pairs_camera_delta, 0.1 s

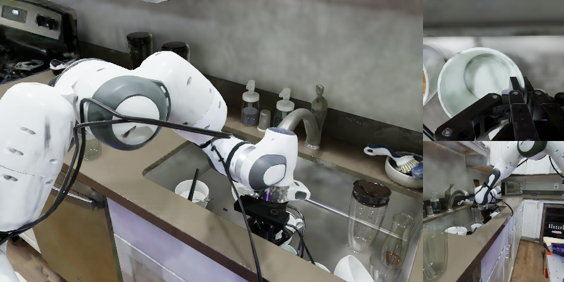R 150 300 937, -6 94 32, -81 -24 54, 8. Camera 623, 0 -85 -53

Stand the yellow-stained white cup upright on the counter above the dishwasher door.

position x=+2 y=+0 z=+0 rotation rx=-0.6 ry=-0.1 rz=-0.1 grip=-8
